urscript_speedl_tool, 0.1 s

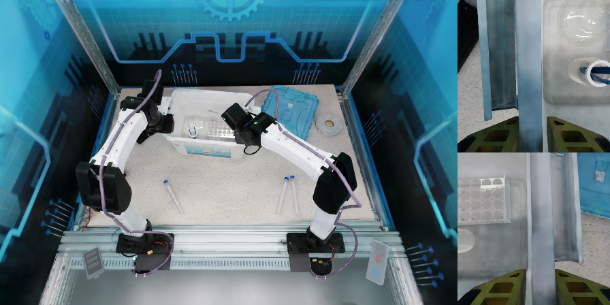R 71 767 513, 8 82 56, 99 -1 -12, 15. L -236 766 546, 7 92 38, 99 -3 -12, 14. Camera 959, 0 87 50, 100 0 0

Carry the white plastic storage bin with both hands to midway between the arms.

speedl(in_tool([-0.053, 0.061, -0.030, 0.03, -0.01, -0.07]), a=5) # right
rq_move(255) # right
speedl(in_tool([-0.086, 0.048, -0.032, 0.04, -0.04, -0.10]), a=5) # left
rq_move(255) # left
